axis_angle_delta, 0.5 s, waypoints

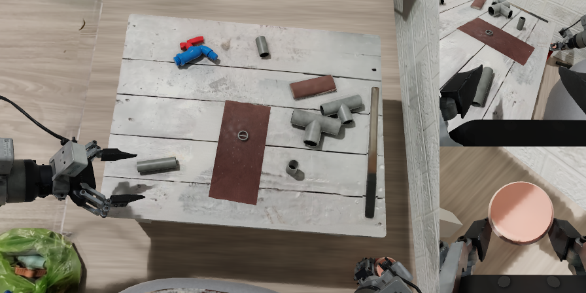R 245 -350 96, 44 -37 -82, -69 -73 -4, 56. L 334 166 369, 24 -87 -43, -89 -38 25, 85. Camera 129 -3 1239, 30 3 -95, 11 -99 0

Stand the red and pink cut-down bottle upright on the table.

right position: -6.0 5.8 12.6; rotation: 0.80 -0.61 -0.02 33.8; gripper: 1.5
left position: -1.5 -10.4 6.8; rotation: -0.72 0.69 -0.01 19.1; gripper: 8.5
